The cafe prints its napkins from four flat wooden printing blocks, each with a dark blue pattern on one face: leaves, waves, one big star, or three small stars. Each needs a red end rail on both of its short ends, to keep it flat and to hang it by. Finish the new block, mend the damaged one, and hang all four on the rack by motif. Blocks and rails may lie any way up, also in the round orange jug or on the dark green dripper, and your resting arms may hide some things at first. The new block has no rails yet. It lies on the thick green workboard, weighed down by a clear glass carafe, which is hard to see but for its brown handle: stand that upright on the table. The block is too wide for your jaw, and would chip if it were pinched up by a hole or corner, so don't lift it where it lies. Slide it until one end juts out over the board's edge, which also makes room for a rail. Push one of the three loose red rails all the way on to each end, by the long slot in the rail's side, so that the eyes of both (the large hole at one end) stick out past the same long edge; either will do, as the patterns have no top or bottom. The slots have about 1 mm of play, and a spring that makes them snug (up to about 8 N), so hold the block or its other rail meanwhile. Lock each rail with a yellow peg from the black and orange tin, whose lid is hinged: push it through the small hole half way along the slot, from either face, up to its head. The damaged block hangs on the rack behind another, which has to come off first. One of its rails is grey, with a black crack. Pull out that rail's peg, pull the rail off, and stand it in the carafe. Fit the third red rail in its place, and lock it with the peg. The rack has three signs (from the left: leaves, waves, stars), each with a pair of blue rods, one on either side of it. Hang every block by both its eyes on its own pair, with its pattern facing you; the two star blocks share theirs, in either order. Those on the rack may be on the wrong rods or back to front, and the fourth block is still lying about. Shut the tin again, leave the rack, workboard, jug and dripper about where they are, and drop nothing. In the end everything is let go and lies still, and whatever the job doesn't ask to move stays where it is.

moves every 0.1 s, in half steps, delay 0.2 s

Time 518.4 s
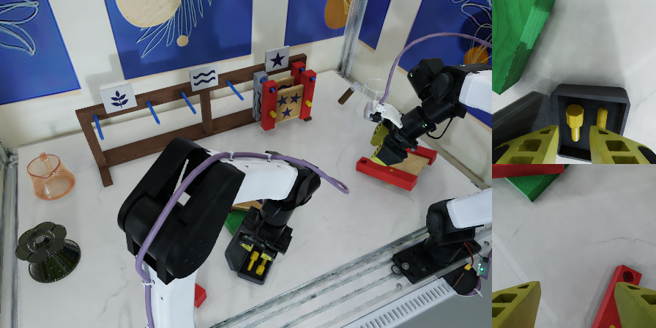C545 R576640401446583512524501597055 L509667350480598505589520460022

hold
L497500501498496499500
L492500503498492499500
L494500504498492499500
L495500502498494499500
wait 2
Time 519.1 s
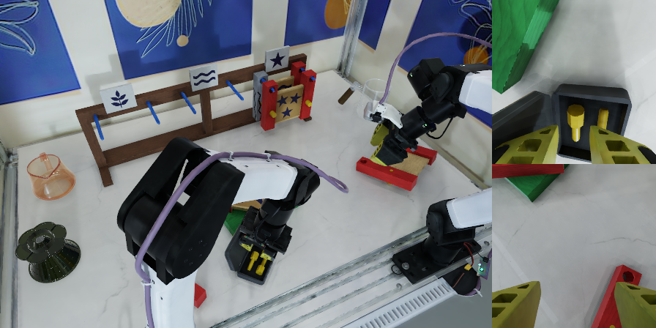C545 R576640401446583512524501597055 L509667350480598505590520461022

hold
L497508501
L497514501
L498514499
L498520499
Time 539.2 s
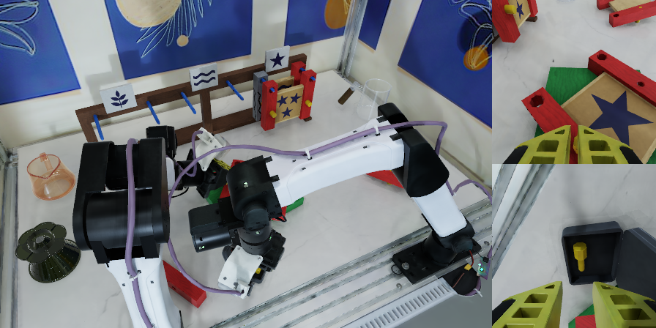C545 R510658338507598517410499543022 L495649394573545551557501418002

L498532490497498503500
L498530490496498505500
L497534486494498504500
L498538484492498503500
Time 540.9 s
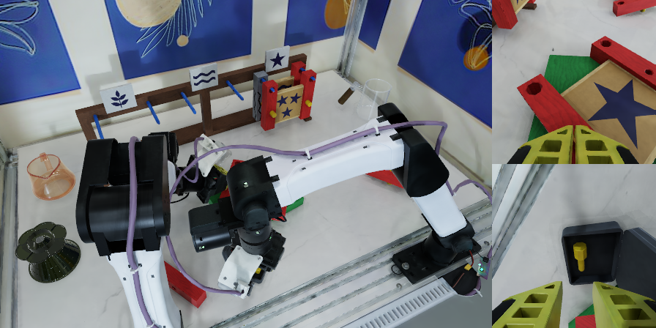C545 R510658338507598517410499543022 L494654394572548551558500418000

R497530507497488501500 L503492488494500499500
R494538508496484500500 L502478490496502500500
R490528507497488503500 L503476493
R485518504496492505500 L503466493500502500500
R488514501497494503500 L503458493
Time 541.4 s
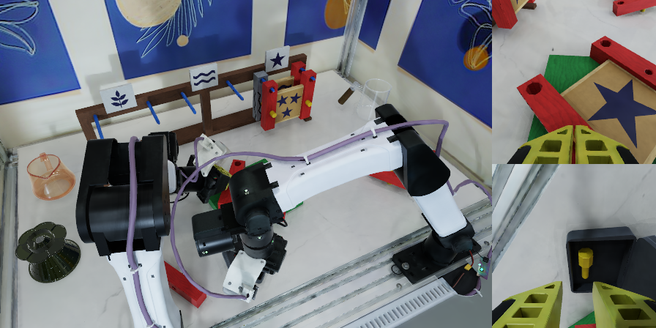C545 R511663339508598517408500539022 L494654393572548551558500418000

R491512500497494503500 L504452495505502498500
R493514501 L504446500507502499500
R497514503 L505440504512502499500
R495512502 L504436506513502499500
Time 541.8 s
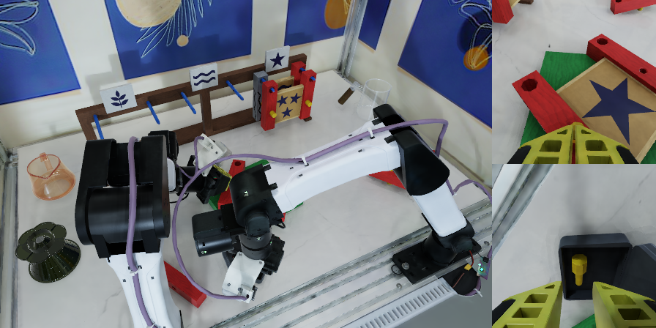C545 R510665339506598517407499536022 L494654392572550549558496418000

R497512503497498501500 L503432508514504497500
R495512502 L504432511514504497500
R497510503 L503438508514504497500
R496506500 L505444504514504497500
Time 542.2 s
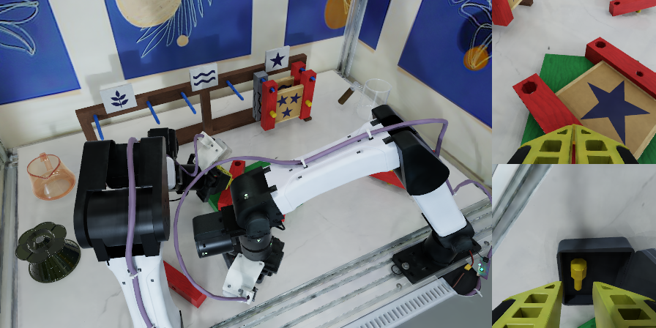C545 R510666339505598517406499535022 L494652392572550549558496418000

R497504501 L505446502514504497500
R499504502 L505446504514504497500
R499504502 L505446502514504497500
R499504502 L505448502514504497500
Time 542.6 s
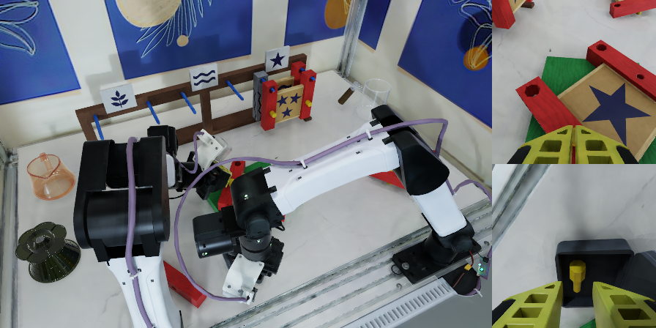C545 R510666339505599516406499535022 L494651393572550549558497418000

R499504502 L505452504512504499500
R500504500 L504468502508504497500
L504488500
L502500495
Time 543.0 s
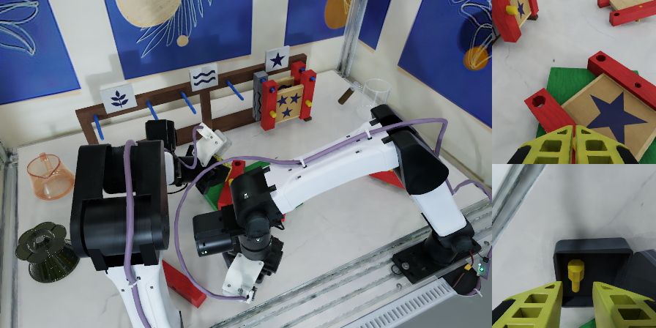C545 R510667340505599516406499535022 L494645393572547551557501418000

L502504496
L499504497
L499506497
L499506497
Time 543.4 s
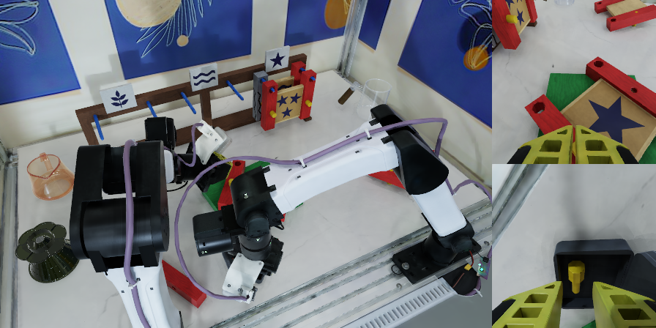C545 R510667340505599515406499535021 L495644393573546550556501417000

L501506498
L500506500
L498506499
L498506499
L501506498
L501506498
L500506500
L498506499
L498504499
L500504500
L500504500
hold
R500510500
R500516500
R497520501
R496520500
R495522502497500501500
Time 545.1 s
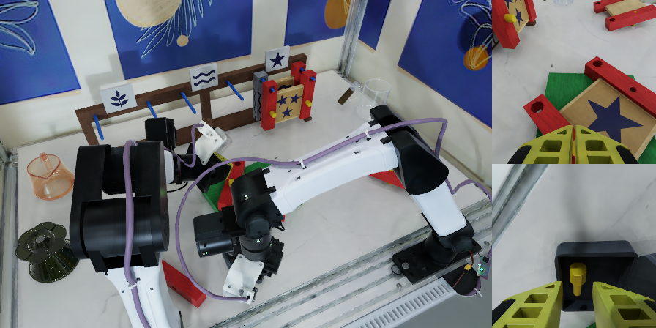C545 R510668340505599515406499535021 L495644393573546550556501417000

R497528503
R499524502
R496518500
R498514499
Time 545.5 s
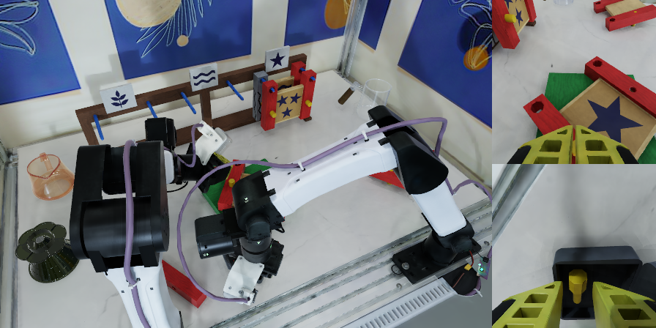C545 R510670340504599515406499535021 L495644393573546550556501417000

R501512498
R500512500
R500512500
R502512501
R502512501
R502512501
R502510501
R502510501
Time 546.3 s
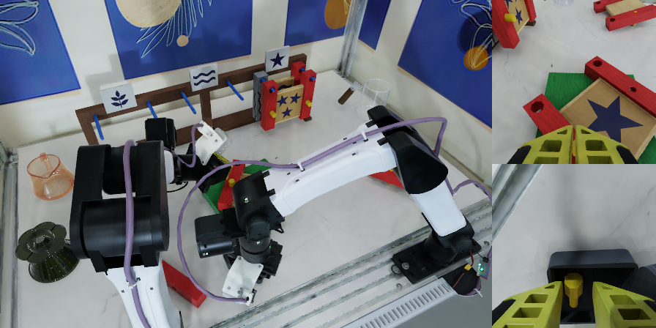C545 R509670340503599514406498535021 L495644393573546550556501417000

R504508500
R504506500
R505506498
R505506498
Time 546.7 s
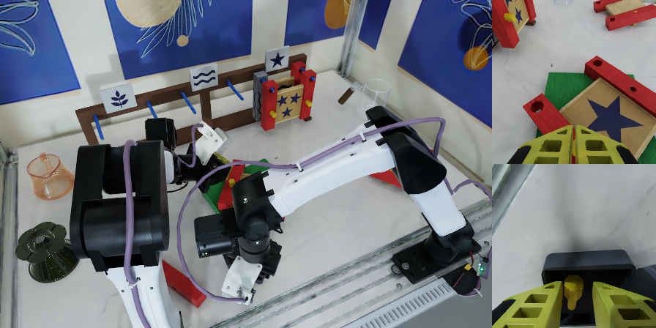C545 R509671340503599514406498535021 L495645393573546550556501417000

R505504498
R504502500501500498495
R504500500501500498495
R503498499501500498490
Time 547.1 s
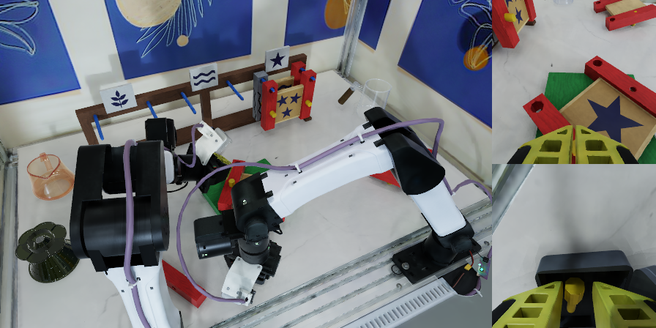C545 R509672340504599514406498535020 L495645393573546550556501417000

R503496499500500500492
R503496499500500500493
R502496501500502500493
R502496501500502500495
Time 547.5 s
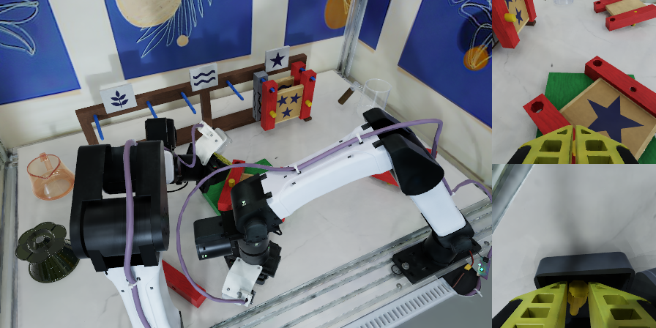C545 R509672340504599514406499535014 L495645393573546550556501417000

R502496501500500500505
R502496501
R502496501
R502496501
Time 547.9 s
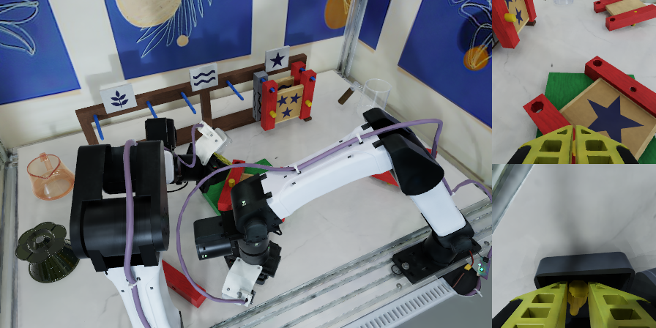C545 R509672340504599514406499535014 L495645393573546550556501417000

R503496499
R502496501
R502496501
R502496501
R502496501
R502496501
R502496501
R503496499
R502496501
R502496501
R502496501
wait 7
R498496499
R496496498
R496498500
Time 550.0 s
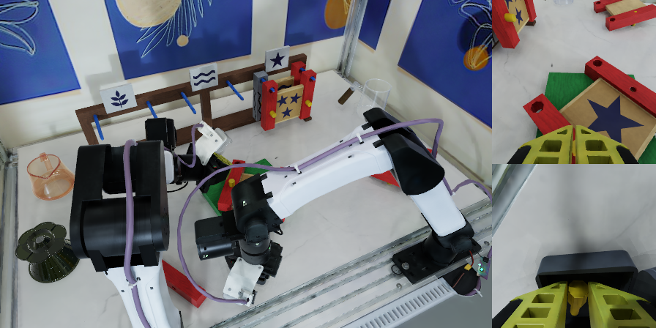C545 R510672340505599514406500535014 L495645393573546550556501417000

R496496500
R496478500
R496458500
R494440504495504507500
R489428506493506512500
R489414515487510520500
R491406525482516527500
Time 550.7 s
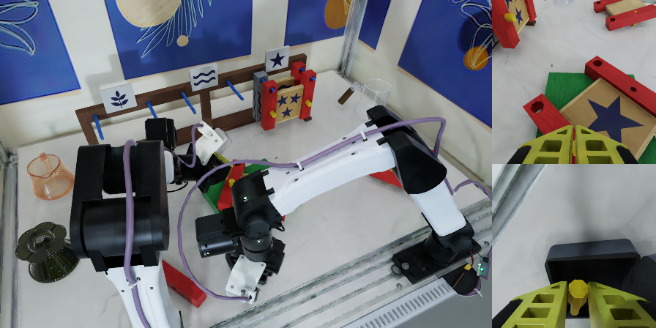C545 R511669341507599514406501535014 L495645393573546550556501417000

R491424525483514523500
R499432528480516526500
R499442528475518528500
R499440532470520533500
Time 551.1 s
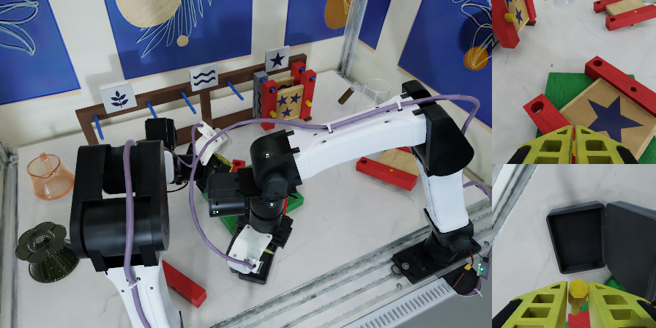C545 R512654345496600507409494542014 L495645393573546550556501417000

R485426535467524545500
R475428533468522549500
R472436529467522551500
R467452529467522551500
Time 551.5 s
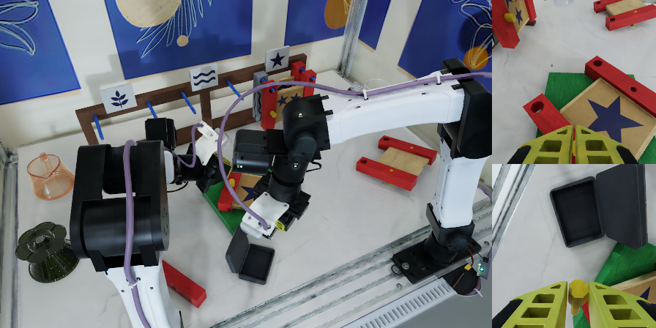C545 R518645352486599495416491553014 L495645393573546550556501417000

R465462530467522551500
R461472533467524551500
R456476535467524555500
R455480537468524558500
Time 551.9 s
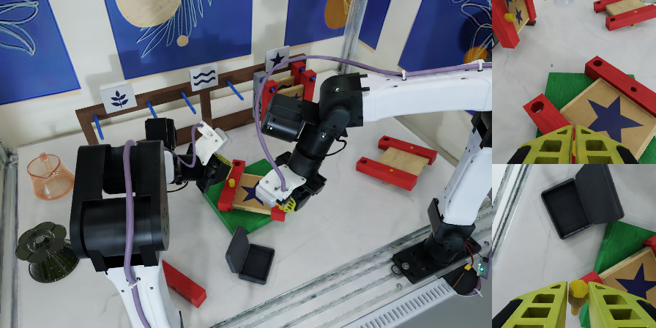C545 R522639358468593484425486565014 L495645393573546550556501417000

R453480538468524558500
R451474542469522561500
R450468544470522563500
R453464547472522564500 L500502491499506513513
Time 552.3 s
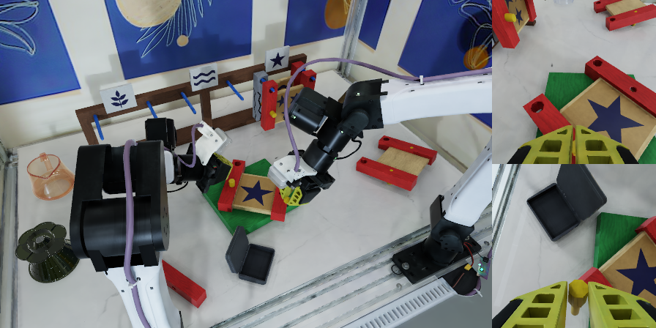C545 R524642364451584476439487578014 L495645393573546550556501417000

R455458548474522565500 L500506485498512525513
R455454548476520566500 L500504474496520533522
R459450550476520564500 L503498464497528538514
R462448551479518563500 L503498449494534539521
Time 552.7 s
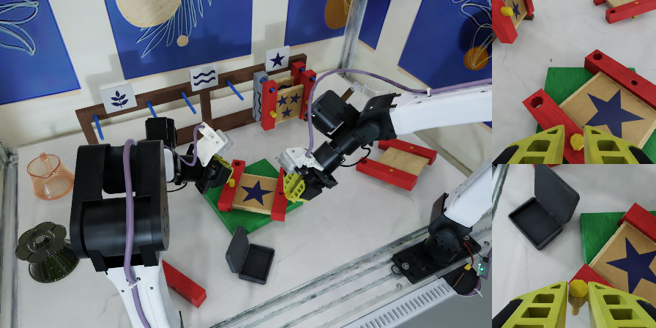C545 R525646371433569473454490588014 L495646392572550548554504416016

R465444550482516560500 L502498435491538540514
R468444547486514557500 L501494422489542539520
R472446544489512556500 L502490411488544538514
R474460539491510551500 L500484404487548536521
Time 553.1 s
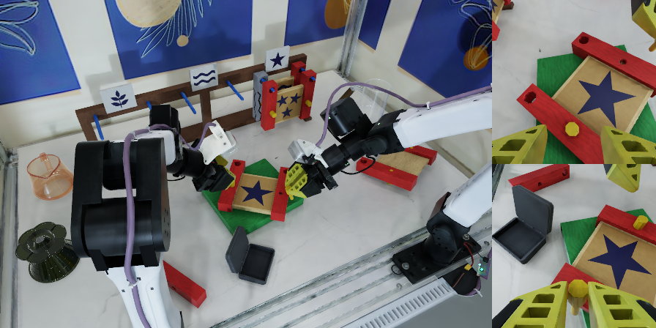C545 R526647377418552475468496595014 L494645389567563538540512409043

R478476536492508542500 L500476400488550532514
R478492530496504535500 L502476396487552529520
R479502523501504533500 L502480392487552529514
R479492519505500528500 L502490390486552531520
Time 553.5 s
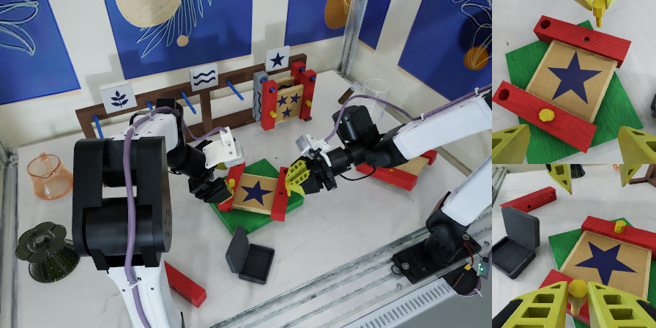C545 R526648382410537478477500597014 L494644379561576522518514403070

R482482516507500523500 L501496393486550531514
R486484516506502516500 L497500403489546530507
R489484515505502513500 L493502416492540527500
R487484514506502511500 L492504424494534524500
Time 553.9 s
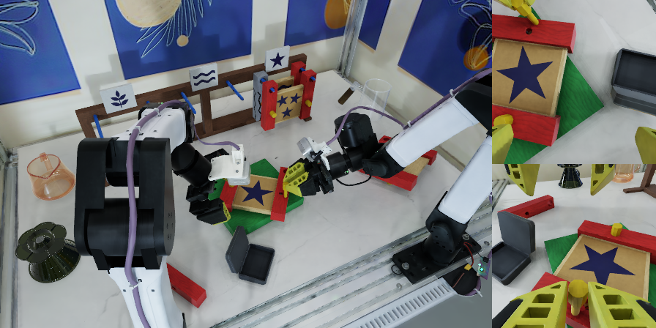C545 R525649382407530478477500597014 L495647368552585504492510401093

R487486514506502511500 L491502435492524518500
R488484512506502511500 L492500440491520516500
R491484511507500510500 L492498444490518513500
R493484510508500508500 L493498442491518511500
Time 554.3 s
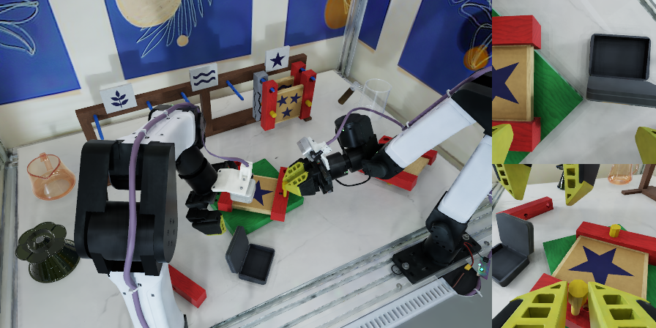C545 R524649383407528478477500597014 L495649362543590497477508403093

R495486507506500507500 L494498443489516510500
R494486504506498507500 L494496445491516511500
R495490502 L494494445491516511500
R497494501 L494494445491514511500
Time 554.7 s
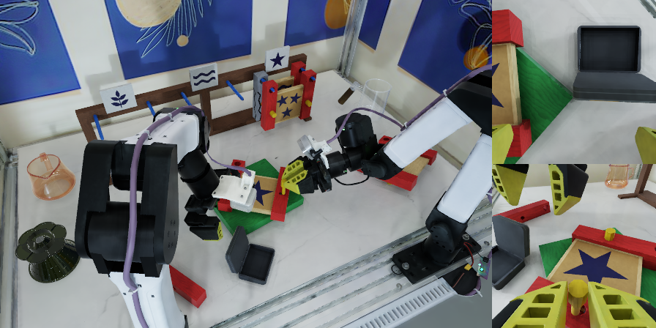C545 R524648384406526480478498598014 L494652360537593494470506405093

R497496501 L493490451490512507500
L495488456491508505500
L496486459490506502500
L496484459490504502500
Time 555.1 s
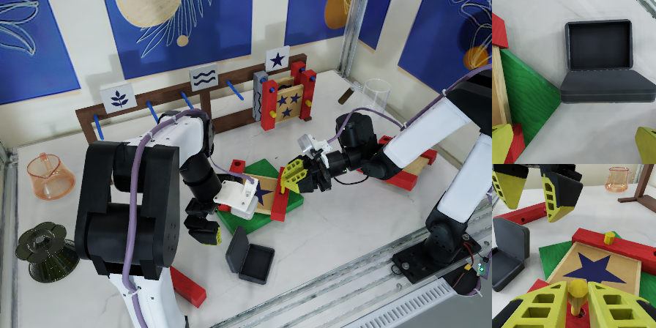C545 R524648384406525479478497597014 L494653358533594492465505406093

L496484459490504502500
L496484459490504502500
L498486464490504502500
L499492471491504500500
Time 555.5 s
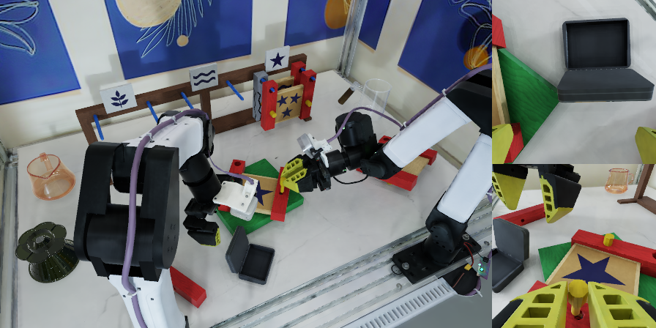C545 R523647384405525479477496597014 L493652357533594492464504407093

L498498480491502500500
L499500488
L500500496
hold
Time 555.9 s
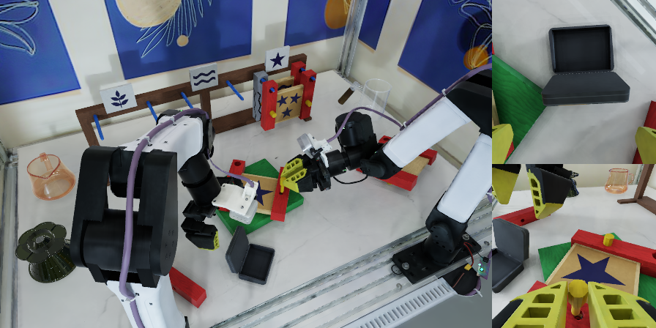C545 R523647384405525479477496597014 L493651353532594488463501407093

hold
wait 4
R498502499497500503500
R496504500494500508500
R496502500493500512500
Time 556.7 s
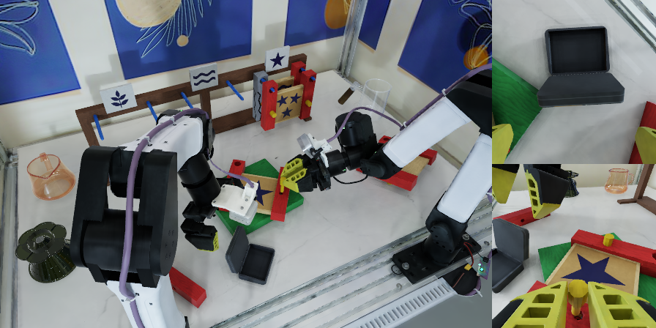C545 R523647384405525479477496597014 L493651352532594487462500407093

R499498497491502516500
R502492495494500513500
R506494492494500508500
R505492493496500505500
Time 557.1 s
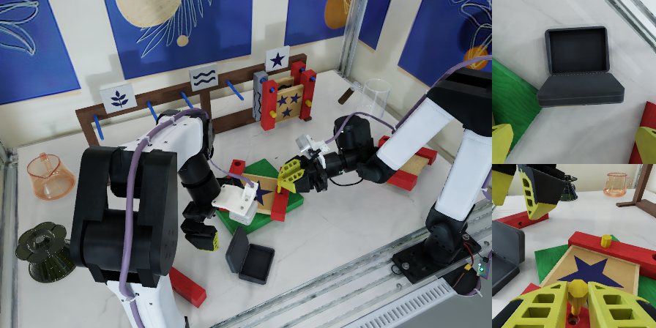C545 R522649385404520479478497597014 L493651352532594487462500407093

R508498492
R508504492494502499500
R508506492
R504504495
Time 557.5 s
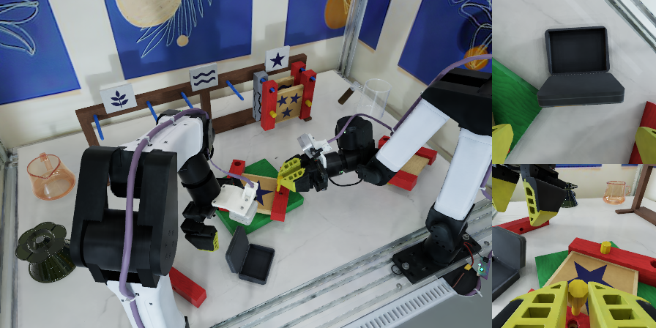C545 R522647385404517478477497597014 L493651352532594487462500407093

hold
hold
hold
hold
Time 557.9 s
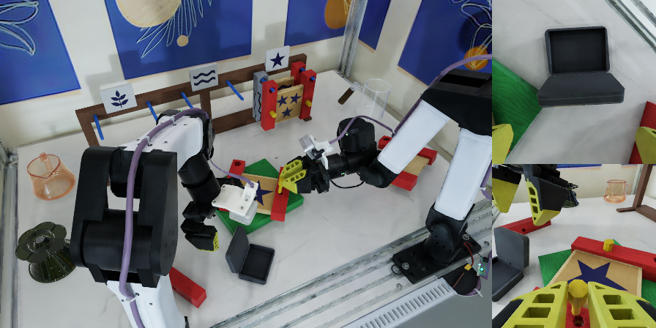C545 R523648384404516478478499598014 L493651352532594487462500407093

R499502502502500495500
R498500504506500492500
R498500504507500488500
R497490507512502488500
R496490509511502490500
R495492511510502493500
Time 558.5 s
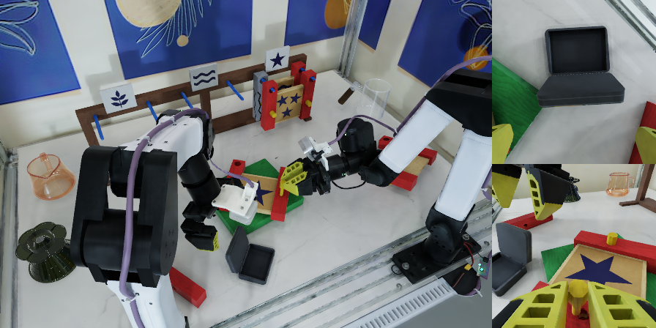C545 R524649384405520478477501597014 L493651352532594487462500407093

R496496509509502495500
R494494508508502497500
R493488510509502500500
R494488508508502501500
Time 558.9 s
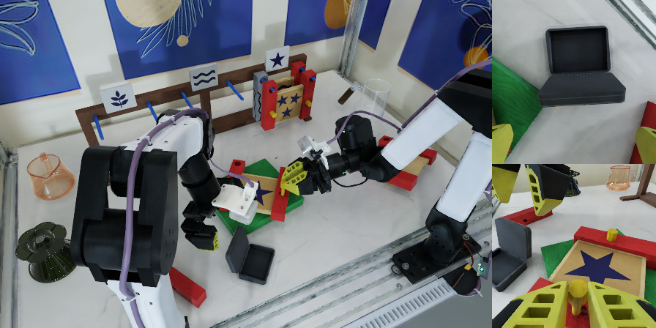C545 R524649384406524478477500597014 L493651352532594487462500407093

R496490505
R497494501
R498496499
R498496499
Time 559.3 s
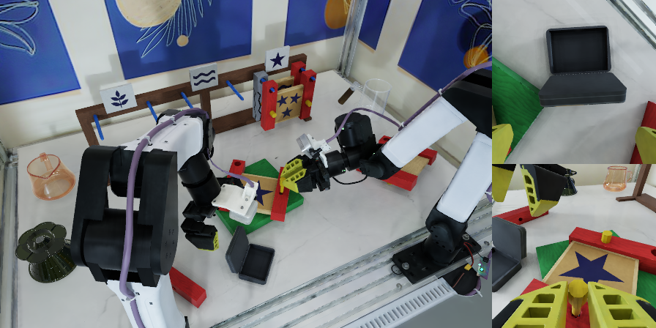C545 R523648385405525480478497598014 L493651353532594487462500407093

R496496498
R498496499
R498496499
hold
hold
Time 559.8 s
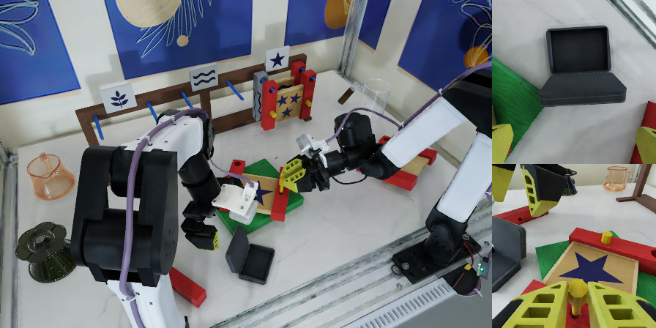C545 R523648385405525480478497598014 L493651353532594487462500407093

R498496499
R496496498
R496498498
R497496501
R497496503
R498498504
R498498504
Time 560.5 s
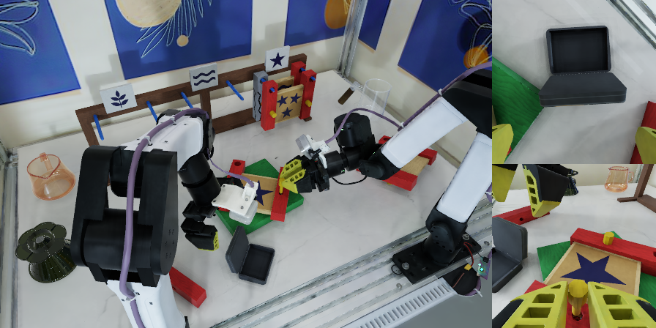C545 R523648385405525479478496597014 L493651353532594487462500407093

hold
hold
hold
hold
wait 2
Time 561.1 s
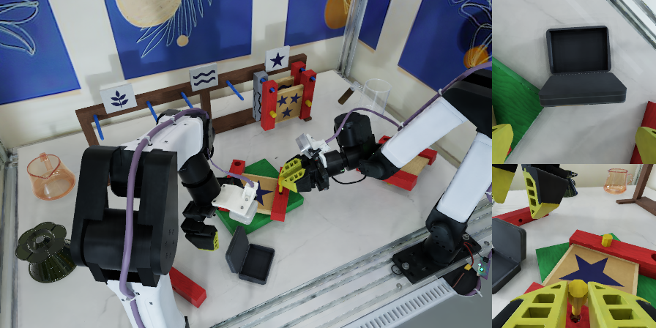C545 R523648385405525480478495597014 L493651353532594487462500407093

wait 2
R500512500
R503520499
R503526499
R503534497
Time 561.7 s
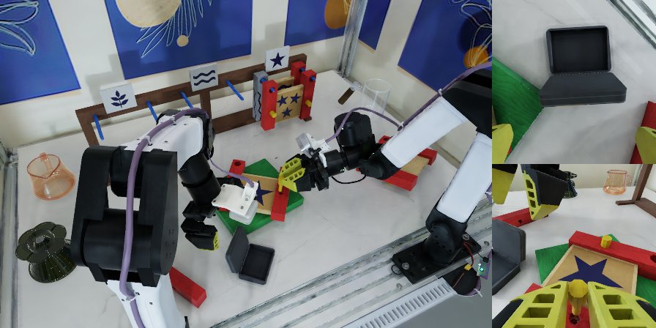C545 R522647385405524480478495597014 L493651353532594487462500407093

R506538496
R507542494495500496500
R510548493495500496500
R511556490494500493500
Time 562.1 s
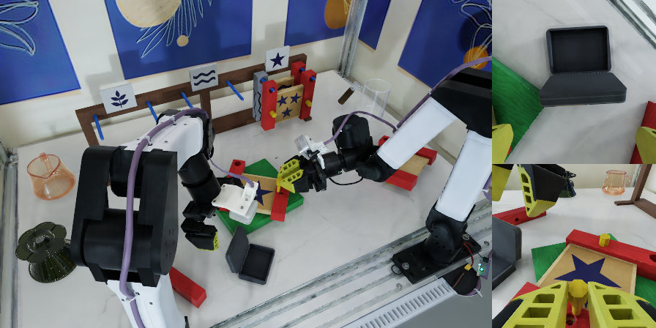C545 R521649386405523480478493597014 L493651353532594487462500407093

R514556489491500490500
R520564485486502483500
R526570481481502479500
R529574480480504476500
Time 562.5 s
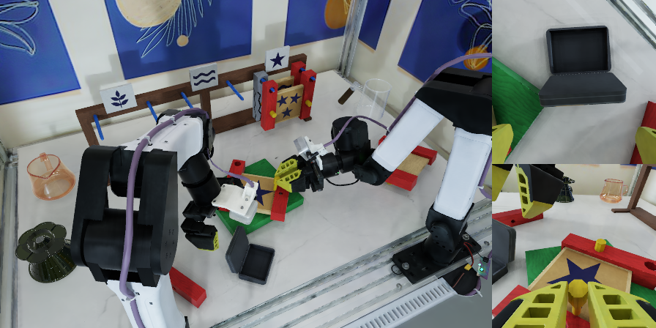C545 R520650387404519480478489597014 L493651353532594487462500407093

R529574480480504476500
R529570480480504476500
R529574478479504473500
R531578479477504473500
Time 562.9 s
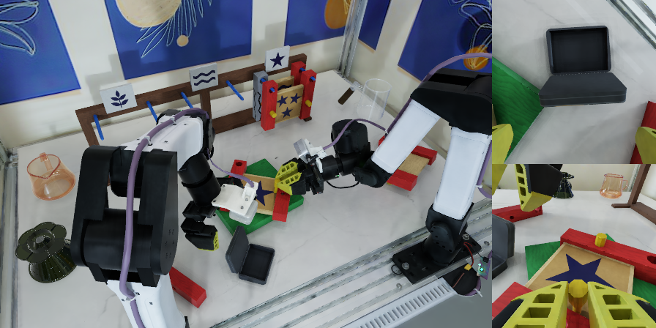C545 R521652387404520481479490597013 L493651353532594487462500407093

R531578479477504473500
R531576479477504473500
R531576479477504473500
R531576479477504473500
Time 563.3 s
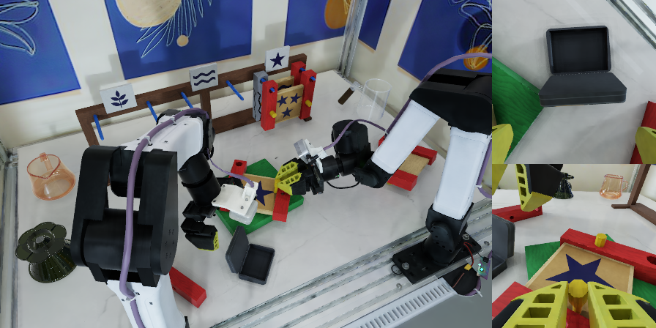C545 R521652387404520481479489597013 L493651353532594487462500407093

R531578479477504473500
R531576479477504473500
R529574480475502472500
R529574480475502472500
R529574480475502472500
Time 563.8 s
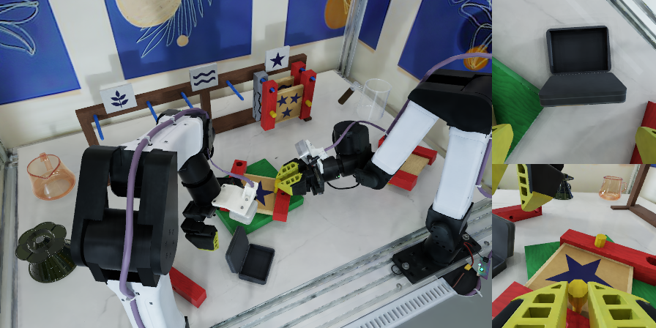C545 R521652386404519482479488597013 L493651353532594487462500407093

R514538489488502484500
R501502498497500497500
hold
R503506499
R503506499
R503506499
R503506499
R501506498
R501506498
R503506499
R503506499
R503506497
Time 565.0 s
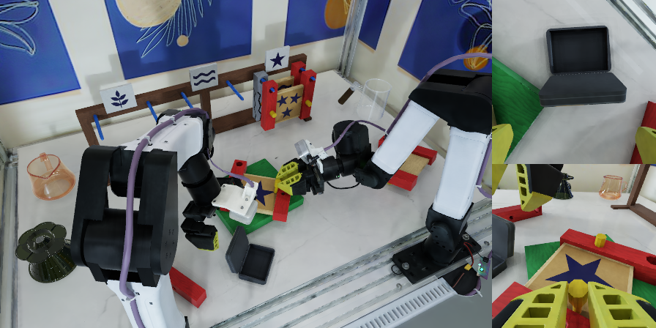C545 R521652387404520482479489597014 L493651353532594487462500407093

R502506496
R502506496
R502506496
R501504498
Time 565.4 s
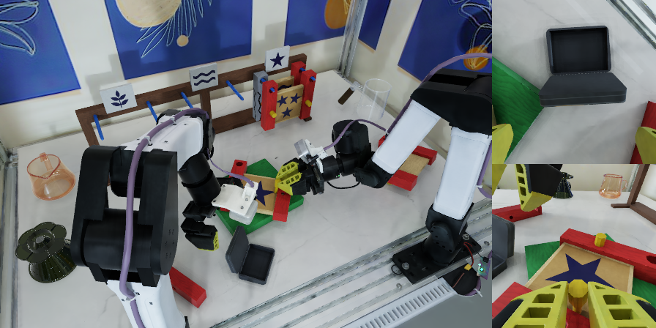C545 R521652387404520482479490597014 L493651353532594487462500407093

R501504498
R501504498
R501504498
R501504498
R501504498
R501504498
hold
R501504498
R501504498
R501504498
R501504498
R501486498
R501468498
R507464494497500497500
R512464492497498497500
R510464491498496499500
R508464492502496501500
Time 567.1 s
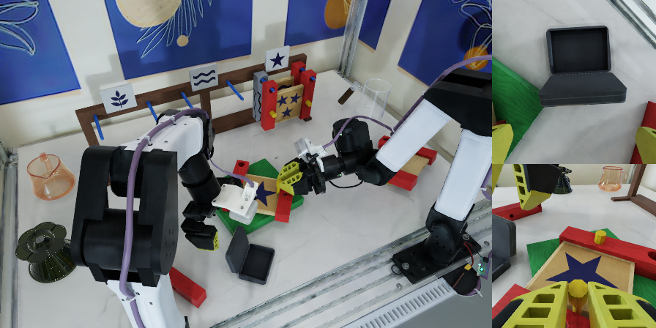C545 R522651386405525483481494598014 L493651353532594487462500407093

R506472496503496503500
R503476497505496504500
R503480497506496507500
R500476500509494510500
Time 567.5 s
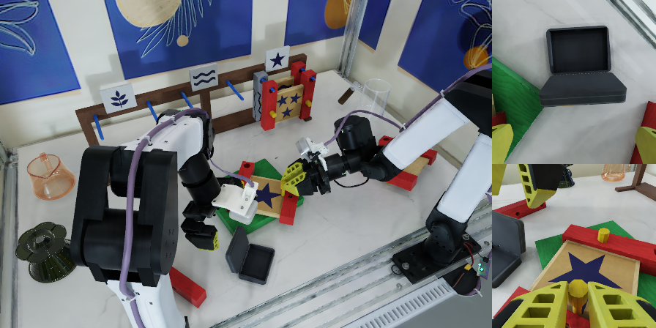C545 R524651384406530482481501598014 L493651353532594487462500407093

R499474502510494511500
R499474502510494511500
R499474502510494511500
R499474502509494510500
R499474502509494510500
R498474499509494510500
